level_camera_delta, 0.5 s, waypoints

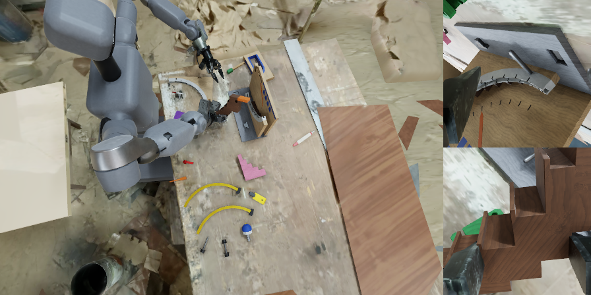R 5 952 440, 38 79 48, 90 -21 -37, 60. L 0 1011 692, 50 52 -70, 42 56 71, 79. Camera 1088, 1 96 26, 100 -1 0

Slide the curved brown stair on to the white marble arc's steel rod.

R521486517530527486459 L499501500500500500501
